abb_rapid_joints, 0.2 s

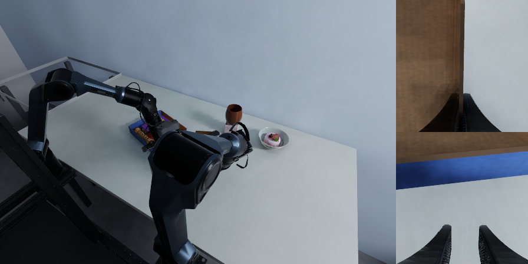R joints -6 94 -49 34 45 -97, 313 -245 81, 25 38 -89, 92 -39 9, 23. L joints -40 121 -83 -50 56 96, 259 -84 86, -23 -63 -74, -96 28 5, 3. Camera -109 -429 657, 63 39 -67, 52 -85 0
T_ROB_R: MoveAbsJ [-6.3,94.0,-49.3,34.1,44.7,-96.6], vmax, fine, tool0;
T_ROB_R: g_MoveTo 22.7;
T_ROB_L: MoveAbsJ [-40.1,120.6,-82.6,-49.6,55.7,95.9], vmax, fine, tool0;
T_ROB_L: g_MoveTo 2.5;

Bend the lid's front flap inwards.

T_ROB_R: MoveAbsJ [-1.9,92.0,-50.8,32.0,43.5,-89.3], vmax, fine, tool0;
T_ROB_R: g_MoveTo 24.2;
T_ROB_L: MoveAbsJ [-34.4,118.4,-78.7,-58.8,58.8,106.2], vmax, fine, tool0;
T_ROB_L: g_MoveTo 0.0;
